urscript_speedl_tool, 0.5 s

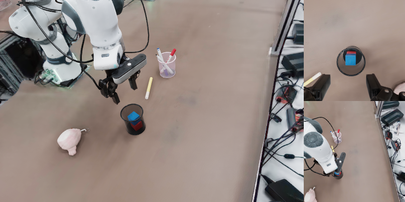R -158 552 542, 2 100 1, -70 2 -72, 64. Camera 744, -9 74 67, 99 12 0

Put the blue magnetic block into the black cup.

speedl(in_tool([0.001, 0.000, -0.002, -0.01, 0.00, 0.00]), a=5)
rq_move(1)
